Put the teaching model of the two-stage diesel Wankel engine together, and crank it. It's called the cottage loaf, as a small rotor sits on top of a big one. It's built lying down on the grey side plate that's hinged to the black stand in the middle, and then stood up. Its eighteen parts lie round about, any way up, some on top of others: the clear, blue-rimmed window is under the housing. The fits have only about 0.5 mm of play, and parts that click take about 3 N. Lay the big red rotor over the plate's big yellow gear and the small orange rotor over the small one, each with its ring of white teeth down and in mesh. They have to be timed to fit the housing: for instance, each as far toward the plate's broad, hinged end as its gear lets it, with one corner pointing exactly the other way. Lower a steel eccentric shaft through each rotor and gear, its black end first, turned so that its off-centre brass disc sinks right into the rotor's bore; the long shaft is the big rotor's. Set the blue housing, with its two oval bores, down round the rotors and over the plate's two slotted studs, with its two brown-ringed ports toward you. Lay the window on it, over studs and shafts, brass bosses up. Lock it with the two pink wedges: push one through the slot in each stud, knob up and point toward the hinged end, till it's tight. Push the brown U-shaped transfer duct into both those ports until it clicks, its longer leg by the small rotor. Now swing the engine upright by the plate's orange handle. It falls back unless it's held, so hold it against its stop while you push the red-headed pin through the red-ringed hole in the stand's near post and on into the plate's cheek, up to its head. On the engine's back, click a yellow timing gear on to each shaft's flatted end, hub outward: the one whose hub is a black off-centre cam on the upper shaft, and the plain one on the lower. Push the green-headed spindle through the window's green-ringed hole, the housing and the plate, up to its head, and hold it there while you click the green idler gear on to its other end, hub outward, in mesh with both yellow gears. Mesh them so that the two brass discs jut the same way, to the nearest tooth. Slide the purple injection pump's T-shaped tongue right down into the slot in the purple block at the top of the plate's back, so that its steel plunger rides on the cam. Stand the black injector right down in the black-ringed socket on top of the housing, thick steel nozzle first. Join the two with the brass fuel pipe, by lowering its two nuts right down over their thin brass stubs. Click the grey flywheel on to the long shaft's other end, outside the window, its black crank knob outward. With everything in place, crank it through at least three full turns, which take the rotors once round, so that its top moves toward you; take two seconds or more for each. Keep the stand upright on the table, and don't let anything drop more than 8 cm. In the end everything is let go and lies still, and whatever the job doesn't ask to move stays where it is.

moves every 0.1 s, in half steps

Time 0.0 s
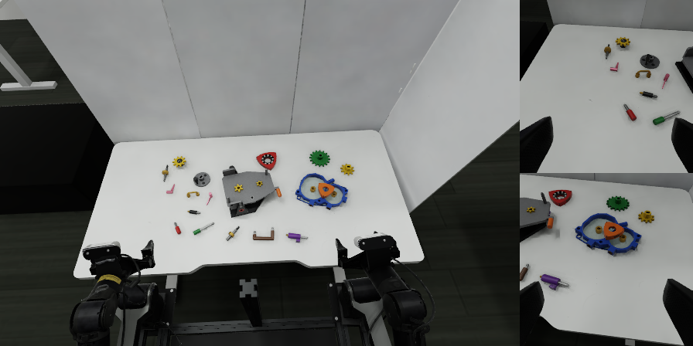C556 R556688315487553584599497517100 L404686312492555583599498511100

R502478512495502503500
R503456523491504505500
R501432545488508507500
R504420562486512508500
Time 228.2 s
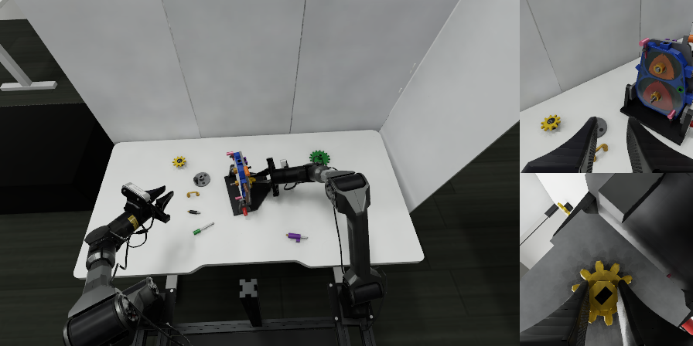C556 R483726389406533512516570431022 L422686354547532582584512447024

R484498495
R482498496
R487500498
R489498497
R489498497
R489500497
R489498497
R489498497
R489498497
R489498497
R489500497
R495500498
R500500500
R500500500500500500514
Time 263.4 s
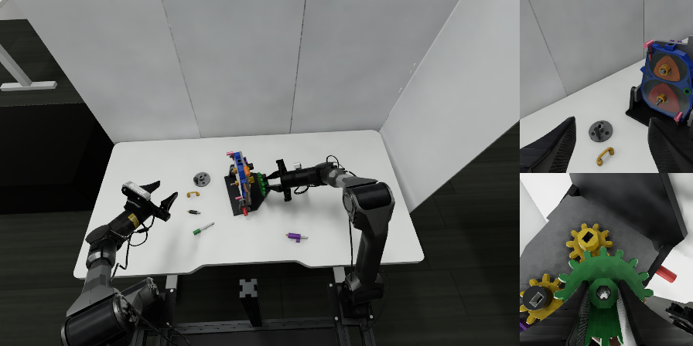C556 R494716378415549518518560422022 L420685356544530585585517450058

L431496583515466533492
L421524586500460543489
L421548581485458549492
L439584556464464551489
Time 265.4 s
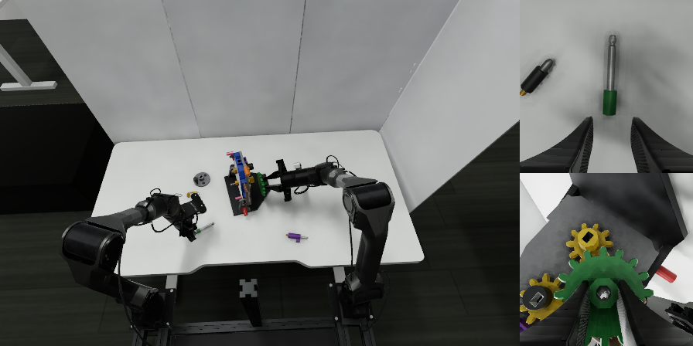C556 R494716378415549518519560423022 L431733342511599506554499416031

L504496500
L503498501
hold
hold
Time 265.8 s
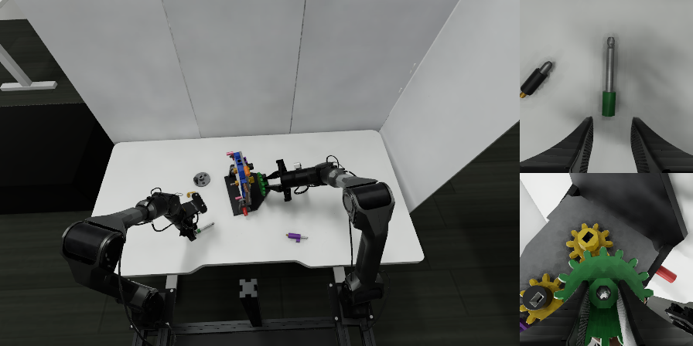C556 R494716378415549518519560423022 L432732342511599506553499415031

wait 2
L501518502
L502532504503500501500
L502534504
L502534504
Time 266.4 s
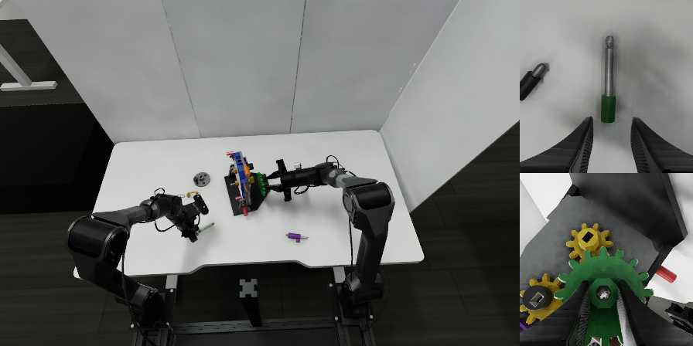C556 R494716378415549518519560423022 L432736342510599505553499415031

L501532502503500501500
L501530502
L500526500
L498522501
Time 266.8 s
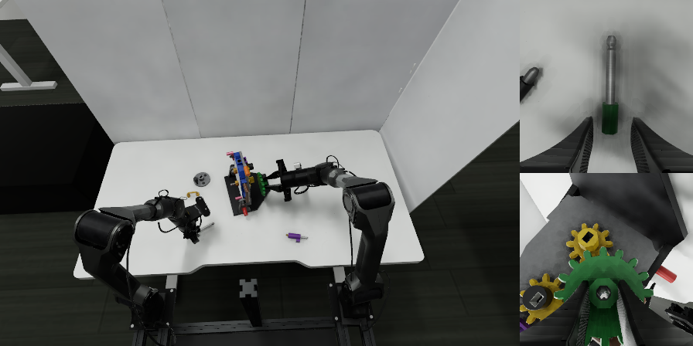C556 R494716378415549518519560423022 L432740343510599505552499415031

L499518498
L499518498
L499520498503498501500
L499516498
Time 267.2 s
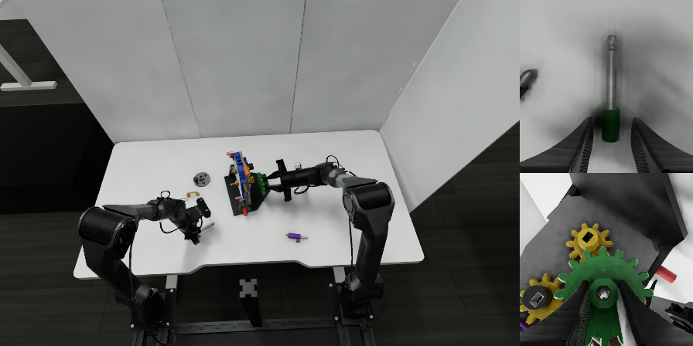C556 R494716378415549518519560423022 L433743343510599506552500414031

L499510498
L496506497
L496506497502498499493
L496506497502498499493
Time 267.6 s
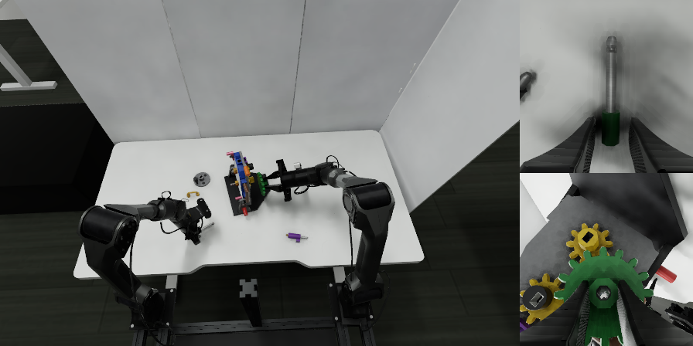C556 R494716378415549518519560423022 L433743343510599506552500414027

L496504497
L497504495
L497504495
L497504495
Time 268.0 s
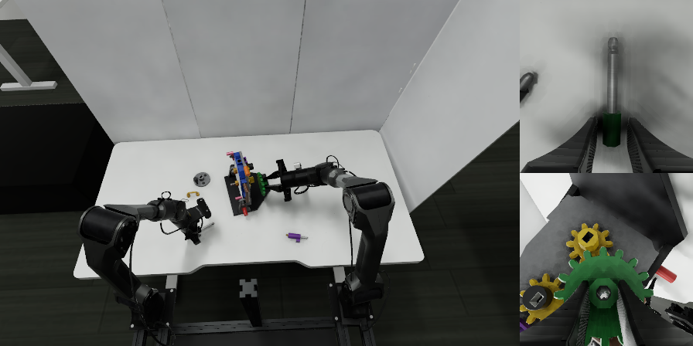C556 R494716378415549518519560423022 L433743343510599507552501414025

L497504495500498500476
L497504495498498501476
L496504493498498501488
L496504493498500501488
L496504493498500501488
L496504493
L496504493
L496504493
L496504493
L496504493
L496504493
L496504493
L496504493
L497486495
L498470496
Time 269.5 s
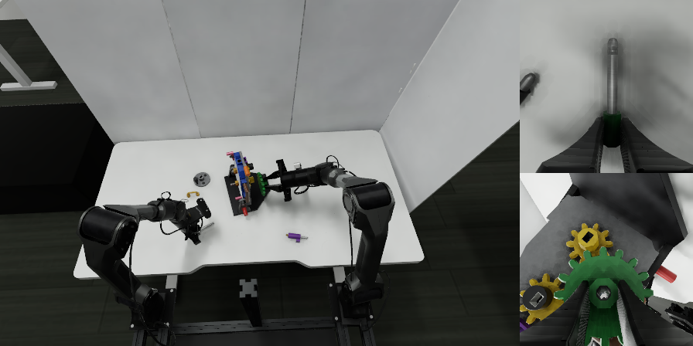C556 R494716378415549518519560423022 L433743343510599508552501415013

L494454506505506513490
L491442516513512525490
L494440544530518534490
L497442563541520539490
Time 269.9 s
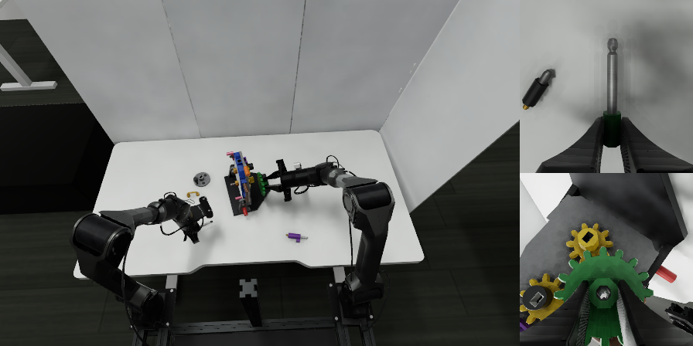C556 R494716378415549518519560423022 L432737345498599514544514411013

L517436582556522536490
L534424593565522528490
L557414592568524516490
L571408589566524505490
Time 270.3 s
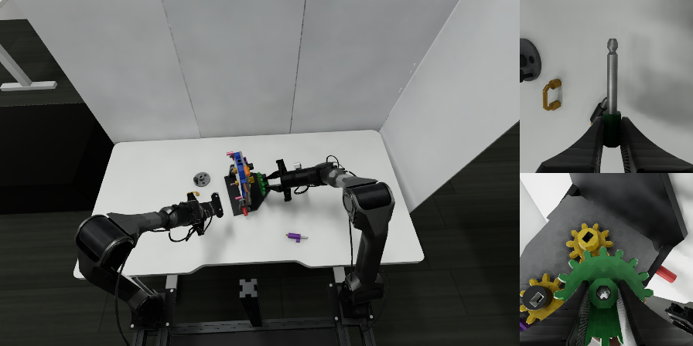C556 R494716378415549518519560423022 L438728356488588545525547415013

L578410574558522498490
L581414561551518493490
L576428548538514491490
L573442538531510490490
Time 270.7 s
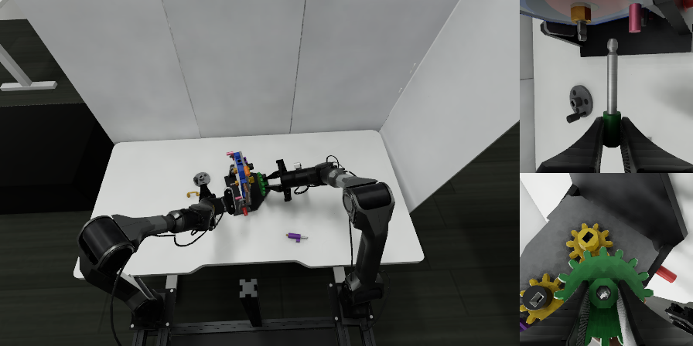C556 R494716378415549518519560423022 L449720363496576565517564425014

L546460527520504494490
L524472519512500496490
L508478514508498498490
L505480513506496499490
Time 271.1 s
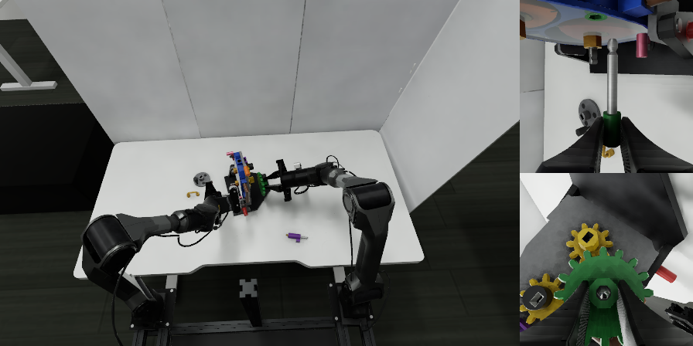C556 R494716378415549518519560423022 L454717365500573569516568428014

L502480512506496499490
L504480512506498499490
L502486508
L503490505
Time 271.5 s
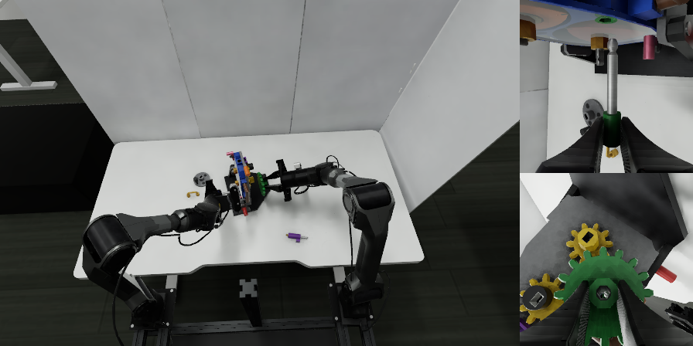C556 R494716378415549518519560423022 L455716366499572570517569430014

L502492504
L501494502
L501496502
hold
L501496502
L501496502
L506496503
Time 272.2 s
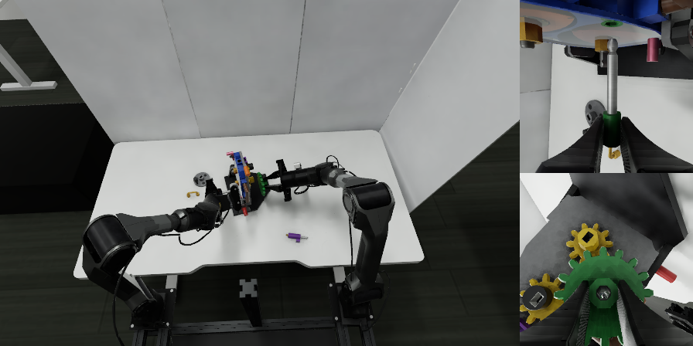C556 R494716378415549518519560423022 L455715367499571570517569430014

L512498505
L510500501
L504506500
L501510497
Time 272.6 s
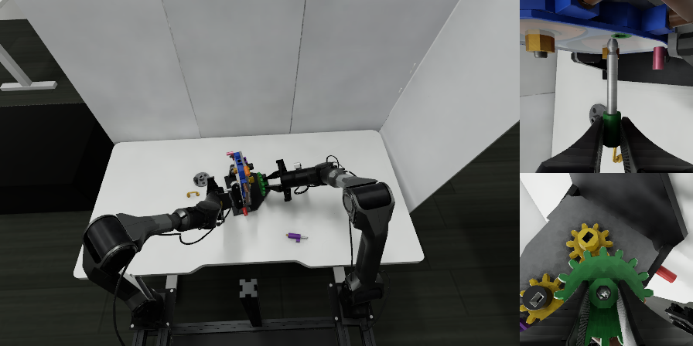C556 R494716378415549518519560423022 L457713368500570572518570431014

L498510496
L498510496
L498512496
L499510498
L499506498
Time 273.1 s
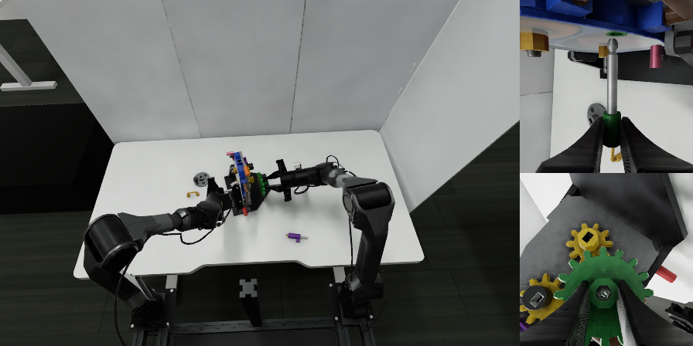C556 R494716378415549518519560423022 L457714367500570571518570431014

hold
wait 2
L504502500
L507502501
L510500501
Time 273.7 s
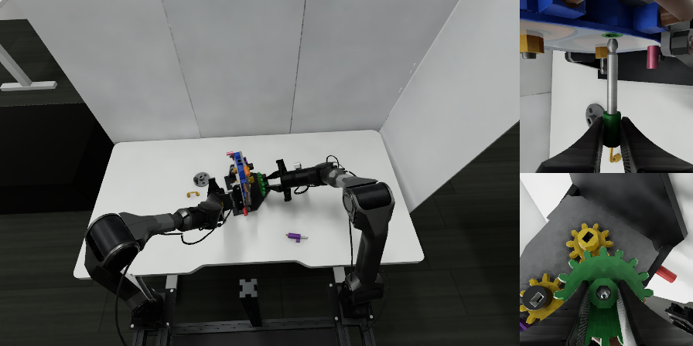C556 R494716378415549518519560423022 L457715367499571570517570430014

L511500503
L512498505
L514498504
L514500504
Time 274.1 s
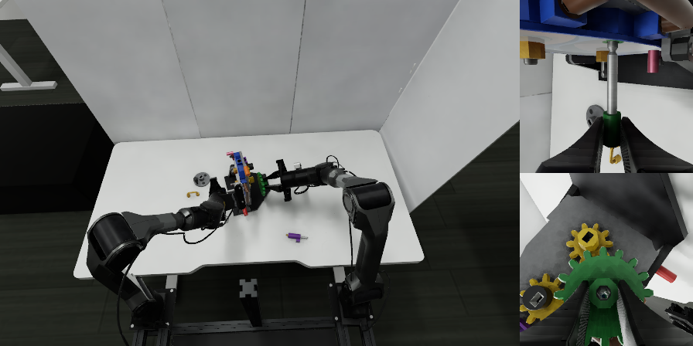C556 R494716378415549518519560423022 L458715367498571571517570430014

L519500506
L500500500500500500490
hold
hold
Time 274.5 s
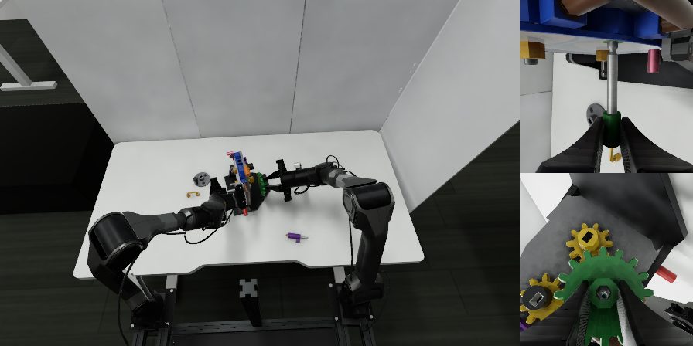C556 R494716378415549518519560423022 L458715367497571571517570431014

hold
L508500502
L514500504
L516500505
L522500506
L500500500500500500490
hold
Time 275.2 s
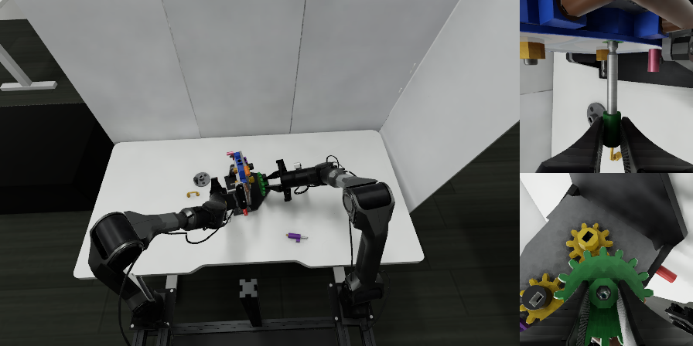C556 R494716378415549518519560423022 L458715367496571571517570431014

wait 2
L497500499
L491500496
L488500495
L491500496
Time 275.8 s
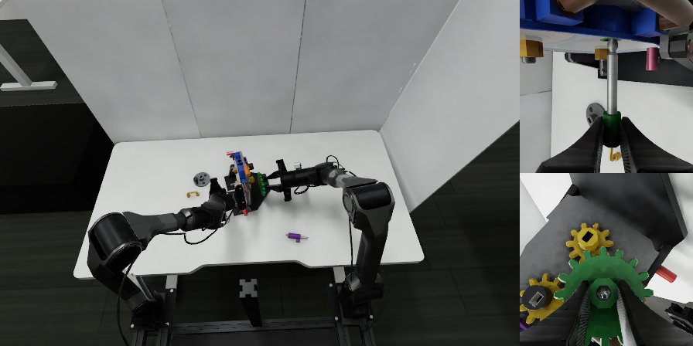C556 R494716378415549518519560423022 L458715367497571570517570430014

L495498498
L496498500
L497496499
L497496499
L497498499
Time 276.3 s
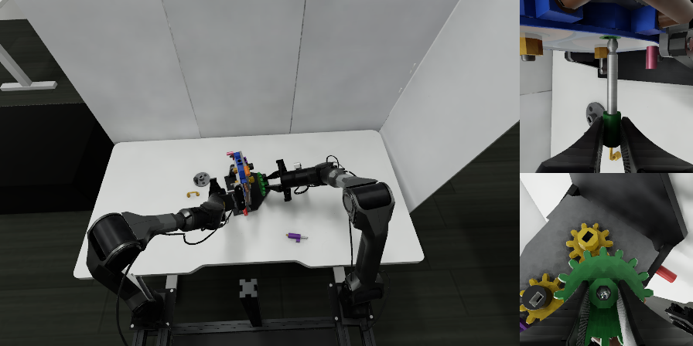C556 R494716378415549518519560423022 L458715367497571570517570430014

hold
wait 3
L498498501
L499498503
L502498504
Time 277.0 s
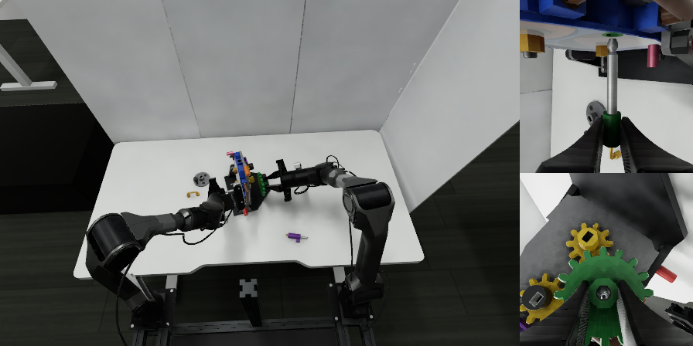C556 R494716378415549518519560423022 L457715367497571571517570431014

L506500503
L505498502
L505498502
L504498503
L504500503
L504500503
L504498503
L504500503
hold
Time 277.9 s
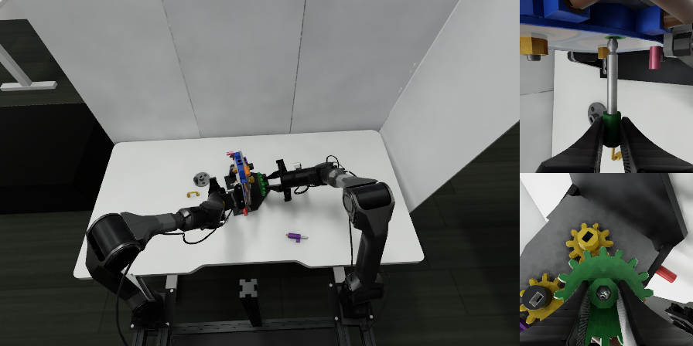C556 R494716378415549518519560423022 L458714367497571571517570431014

hold
hold
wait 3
L503500501
L505500502
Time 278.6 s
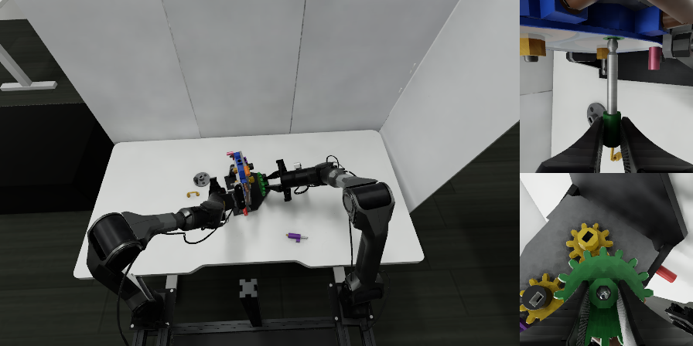C556 R494716378415549518519560423022 L458715368497571571517570431014

L508500502
L510500501
L514500504
L519498506
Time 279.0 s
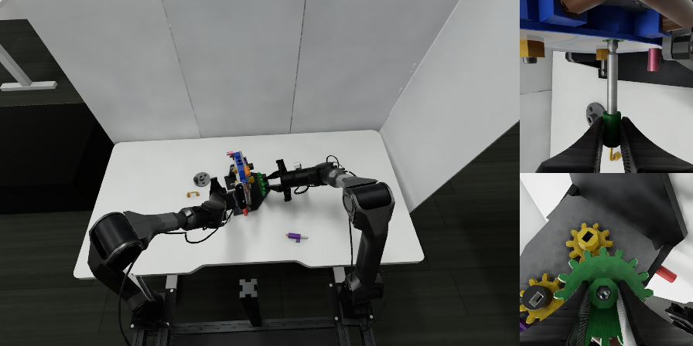C556 R494716378415549518519560423022 L458715368496571570517570430014

L500500500
L500500500500500500490
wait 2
L496500497
L489500497
L491500496
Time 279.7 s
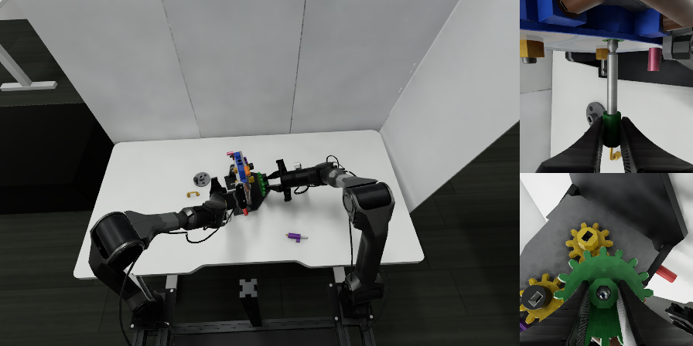C556 R494716378415549518519560423022 L458715368495571570517570430014

L493500495
L494498497
L495498498
L496498497
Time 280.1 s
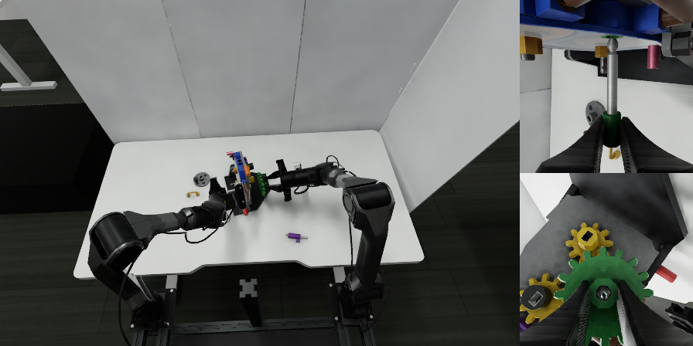C556 R494716378415549518519560423022 L458715367495571570517570430014

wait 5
L503500501
L505500502
L508500502
L511498503
L512498505
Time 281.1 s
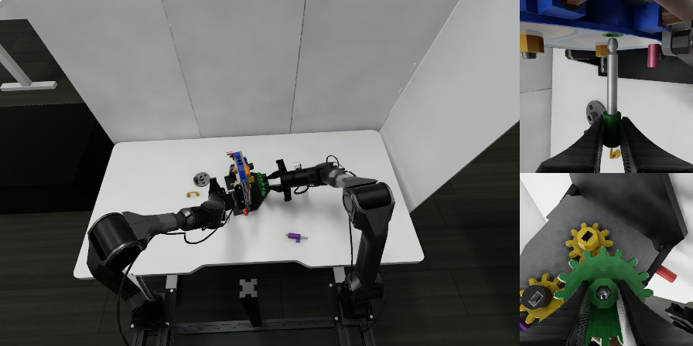C556 R494716378415549518519560423022 L457715367496571570517570431014

L514498506
L518500504
L521502505
L521500505
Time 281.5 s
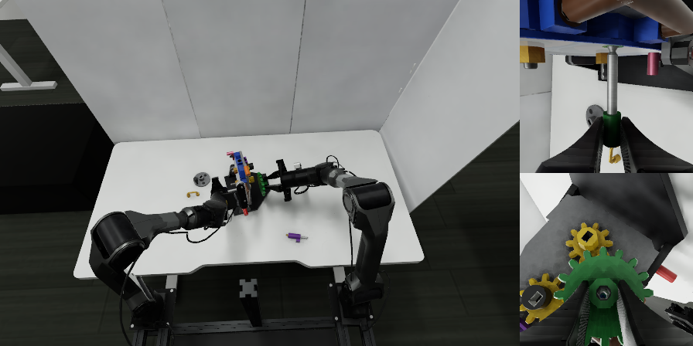C556 R494716378415549518519560423022 L459715368497571570518570430014

L520498507
L519498506
L516500505
L519498506
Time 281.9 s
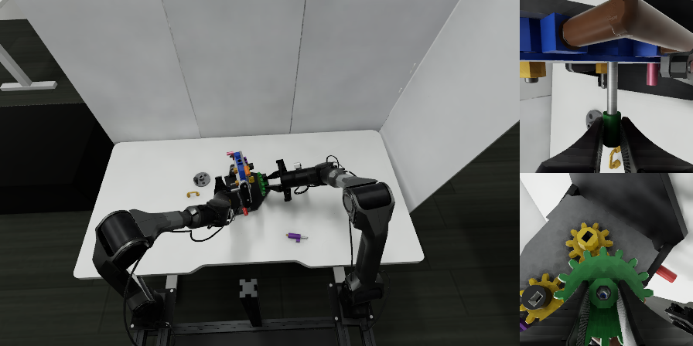C556 R494716378415549518519560423022 L462715369497571570518569430014

L519498506
L517498507
L517498507
L519498506
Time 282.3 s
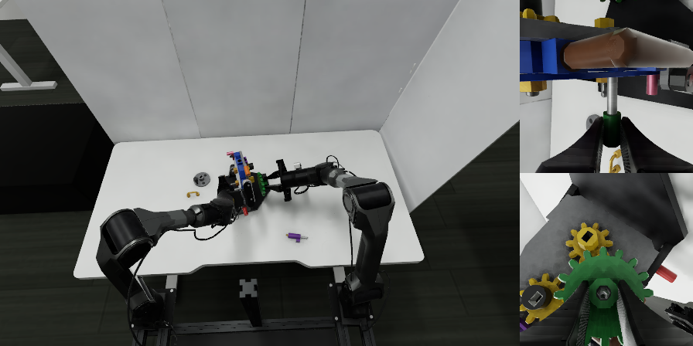C556 R494716378415549518519560423022 L465715369497571570517569430014

L516498505
L516498505
L519498506
L517498507
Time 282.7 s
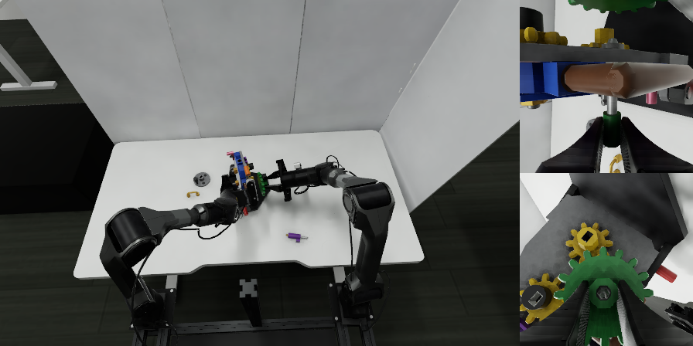C556 R494716378415549518519560423022 L467715370497571570518569430014

L517498507
L517498507
L516498505
L516498505
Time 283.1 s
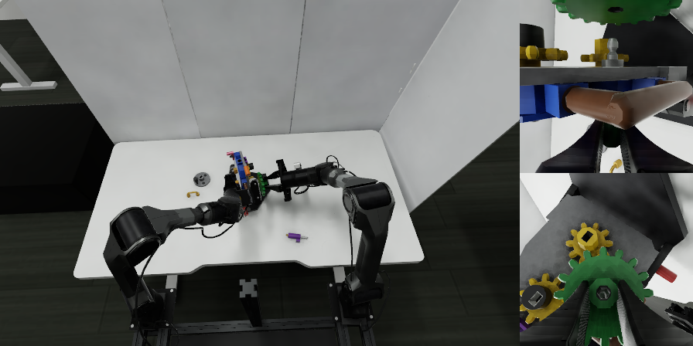C556 R494716378415549518519560423022 L470715371497571570517569430014

L517498507
L516498505
L511498503
L505498502
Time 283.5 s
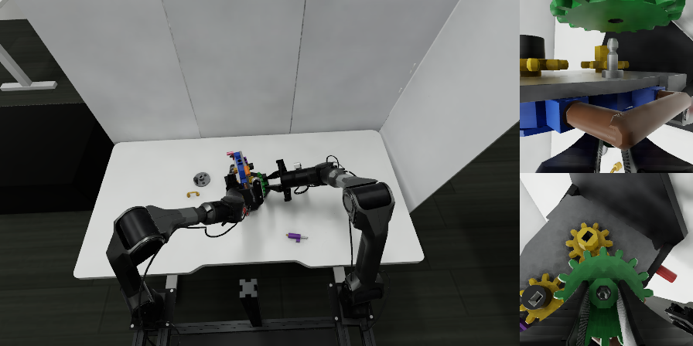C556 R494716378415549518519560423022 L471715371496571570518569430014

L505498502
L505498504
L505498502
L504498503
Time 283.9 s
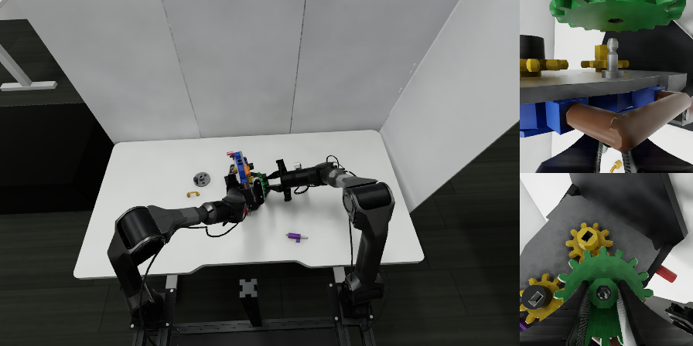C556 R494716378415549518519560423022 L471715371495571570517570430014

L504500503
L504500503
L504500503
R497496499 L504500503
R496494500 L504500503
R493494499 L504500503
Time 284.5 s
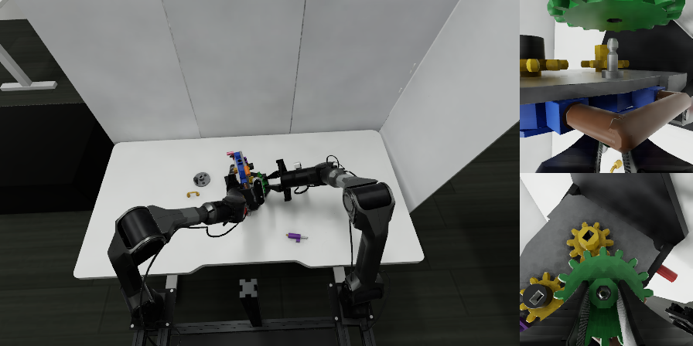C556 R494716378415549518518561423022 L471715371495571570517570430014

R490496499 L504500503
R490498499 L504500503
R487498498 L504500503
R491498500 L504500503
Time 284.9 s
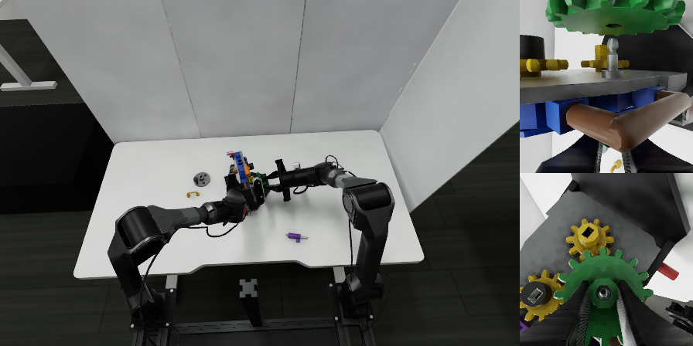C556 R493715378414549518519561423022 L471715371495571570517570430014

R494498501 L504500503
R496500502 L504500503
R496500502 L504500503
R497500504 L504500503
L504500503
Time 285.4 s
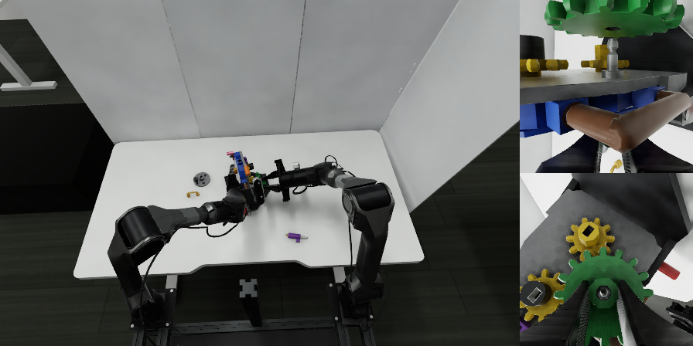C556 R492715378414549518519561423022 L471715371494571570517570430014

L504500503
L504500503
L504500503
L504500503
L504500503
R496498500 L504500503
R496498500 L504500503
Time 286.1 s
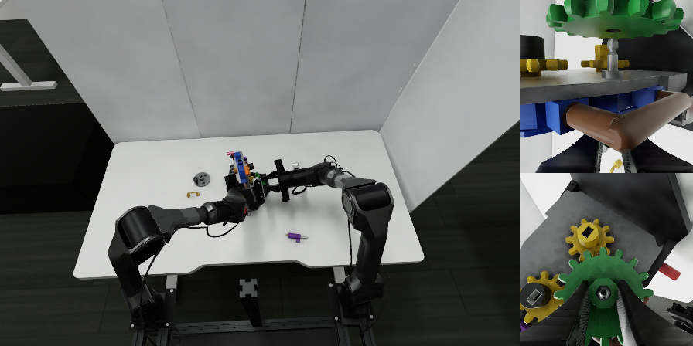C556 R492715378415549518518560422022 L471715371494571570517570430014

R493498499 L504500503
R493498499 L504500503
R493498499 L504500503
R493498499 L504500503
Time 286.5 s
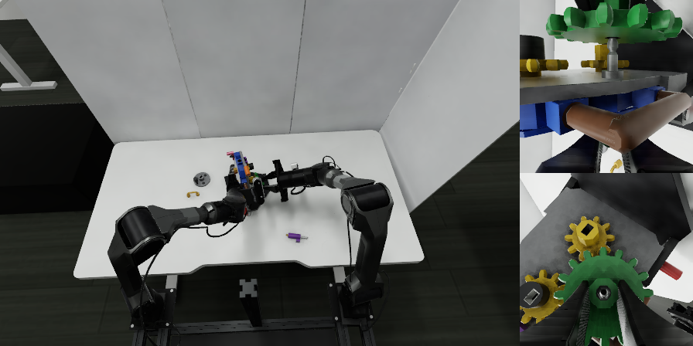C556 R491715377415549518518560422022 L471715371494571570517570430014

R490500499 L504500503
R487500498 L504500503
R484498495 L504500503
R481498494 L504500503
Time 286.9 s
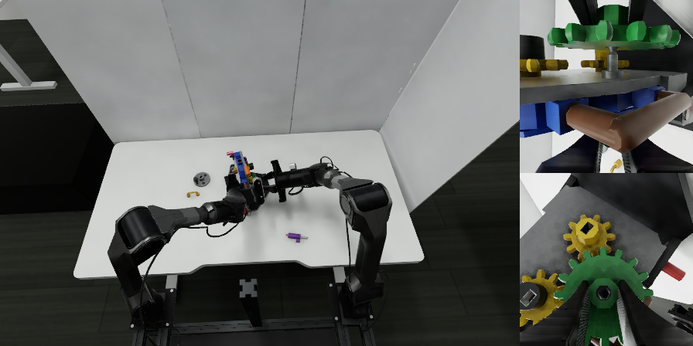C556 R489715377415550518518560422022 L471715371494571570517570430014

R486498496 L504500503
R492498498 L504500503
R496498497 L504500503
L504500503
L504500503
L504500503
L504500503
L504500503
R494498497 L506500503
R486498496 L506500503
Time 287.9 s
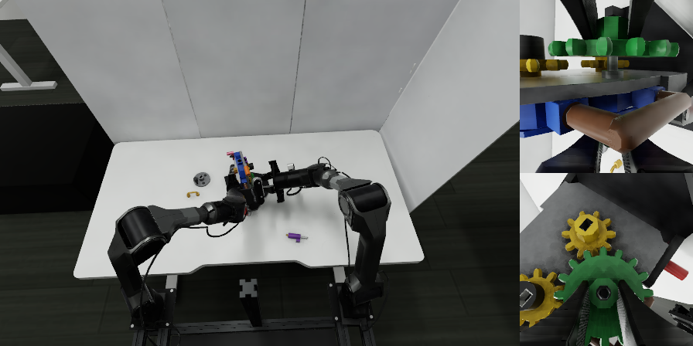C556 R487715377415550519518560422022 L471715371494571570517570430014

R486498496501498502490 L506500503
R484498495 L512500505
R481498494 L517500507
R483498493501496502490 L517500507
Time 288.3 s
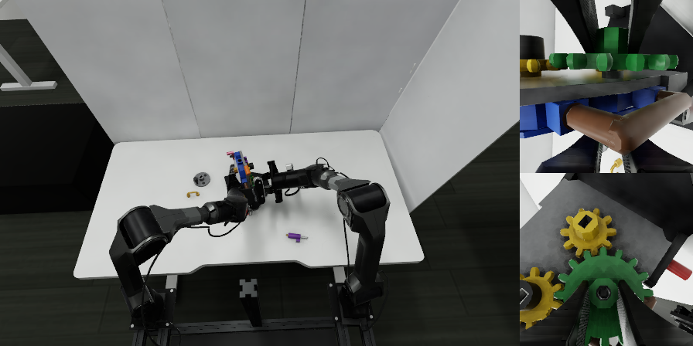C556 R486715377415550519518560422022 L472715371493571570518570431014

R486498494 L514500506
R485498492 L514500504500504496490
R485498492 L514500504500506496490
R485498492 L514500504500506496490
R485498492 L514500504500506496490
R485498492 L514500504500506496490
R485498492 L514500504500506496490
R485498492 L514500504500506496490
R483498493501494502490 L519500506500506496490
R478498494503492501490 L524500507500506496490
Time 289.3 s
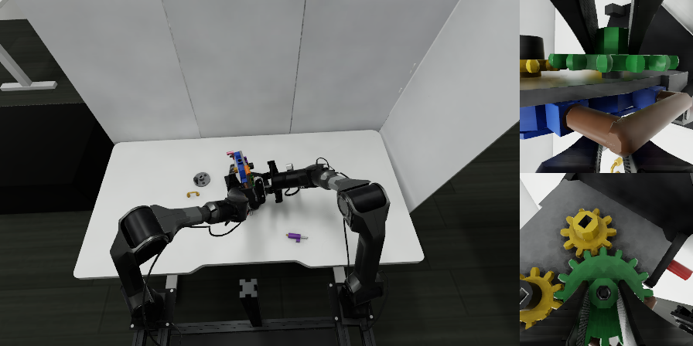C556 R486715377415550519518561422022 L472715371492571570518570431014

R478498494503492501490 L530500509500506496490
R478496494503492501490 L527500508500506496490
R477498492501492502490 L528500505502508495490
R478498489501492502490 L527500504501510493490
